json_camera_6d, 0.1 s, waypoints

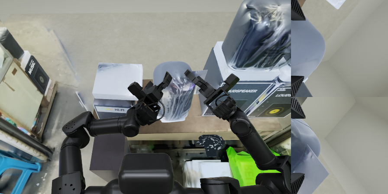R 224 -125 904, -47 -67 58, 66 18 73, 108. L 77 -106 908, 31 -66 68, 69 -34 -64, 108. Camera 1258, -1 -53 -85
{"right": {"position": [0.224, -0.125, 0.904], "rotation": [0.591, -0.725, -0.354, 0.656, 0.177, 0.734], "gripper": 0.108}, "left": {"position": [0.077, -0.106, 0.908], "rotation": [-0.657, -0.668, -0.351, 0.687, -0.338, -0.643], "gripper": 0.108}}

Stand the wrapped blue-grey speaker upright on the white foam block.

{"right": {"position": [0.190, -0.119, 0.879], "rotation": [0.563, -0.759, -0.326, 0.619, 0.126, 0.775], "gripper": 0.108}, "left": {"position": [0.098, -0.108, 0.874], "rotation": [-0.658, -0.674, -0.336, 0.656, -0.294, -0.696], "gripper": 0.108}}
